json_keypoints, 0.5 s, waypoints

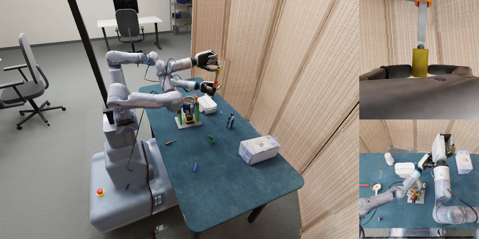R 541 -158 487, 45 -78 -43, 88 46 9, 20, tips -7 110 106, -24 131 133, -28 82 82, -48 88 81, -64 89 70. L 547 -130 349, -20 -93 30, 98 -21 -1, 23, tips -17 108 103, -2 131 135, 8 89 66, 27 85 67, 45 85 61. Camera 66 -923 873, 24 73 -65, 95 -32 -1
{"right": {"points": [486.7, -63.7, 538.1, 523.2, -166.7, 484.8, 558.5, -148.3, 488.3], "thumb": [-7.1, 110.0, 106.3], "index": [-24.2, 131.0, 132.9], "middle": [-28.0, 81.9, 82.0], "ring": [-47.9, 87.6, 81.0], "little": [-64.2, 89.4, 69.9]}, "left": {"points": [570.2, -18.3, 313.0, 567.9, -134.9, 348.7, 525.7, -126.0, 349.0], "thumb": [-17.1, 108.5, 103.3], "index": [-2.1, 130.7, 134.8], "middle": [8.2, 88.7, 66.3], "ring": [27.2, 85.5, 67.2], "little": [45.0, 84.7, 60.8]}}

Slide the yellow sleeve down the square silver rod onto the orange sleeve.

{"right": {"points": [473.1, -74.1, 530.0, 534.4, -164.6, 479.4, 550.3, -152.8, 481.5], "thumb": [-7.1, 109.9, 106.6]}, "left": {"points": [570.4, -18.2, 312.8, 556.7, -132.3, 348.7, 537.2, -128.2, 348.8], "thumb": [-17.0, 108.4, 103.4], "index": [-2.1, 130.5, 134.8], "ring": [27.2, 85.4, 67.3]}}
